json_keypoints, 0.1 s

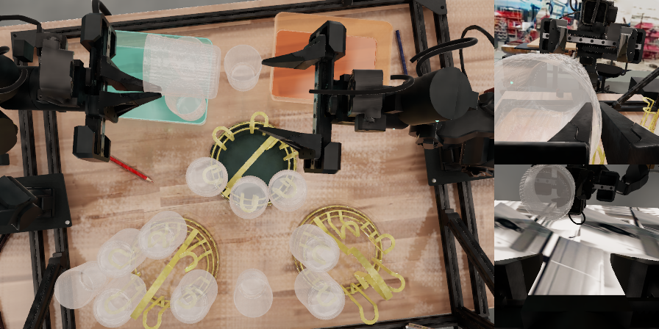R 99 -33 371, 14 96 23, -99 16 -3, 78. L 129 118 339, -13 -99 -3, -99 13 6, 4. Camera 0 9 799, 4 -1 -100, -11 -99 1
{"right": {"points": [82.1, -148.1, 342.8, 147.8, -40.4, 372.5, 50.8, -25.1, 369.1]}, "left": {"points": [145.0, 236.6, 342.8, 117.4, 119.2, 340.1, 141.2, 116.1, 338.7]}}

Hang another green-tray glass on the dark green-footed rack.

{"right": {"points": [95.3, -132.3, 342.8, 162.7, -32.2, 391.0, 64.5, -14.7, 388.8]}, "left": {"points": [134.9, 228.9, 345.5, 107.5, 113.0, 363.2, 127.2, 110.0, 362.5]}}
